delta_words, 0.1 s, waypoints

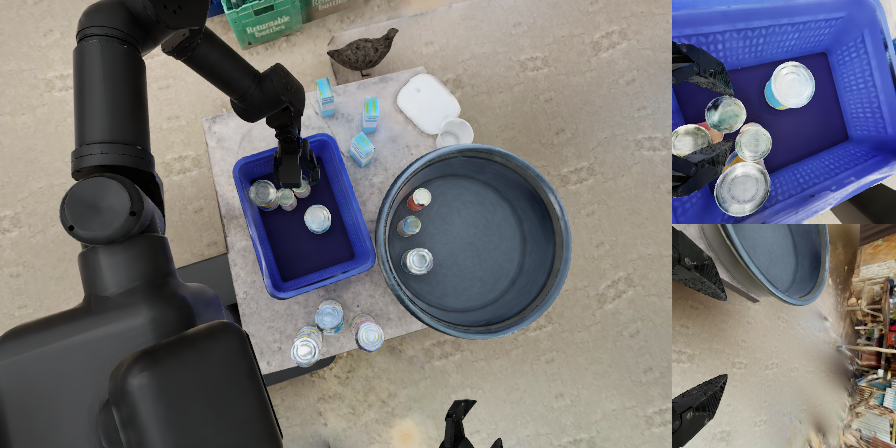R 363 908 -334, 68 59 42, 53 -1 -85, 95. L -101 1031 239, 0 94 -35, -100 -1 -3, 63. Camera 1113, 1 99 12, 100 -1 0

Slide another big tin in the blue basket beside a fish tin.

L right 1 up 30 tipaway 1 close 1
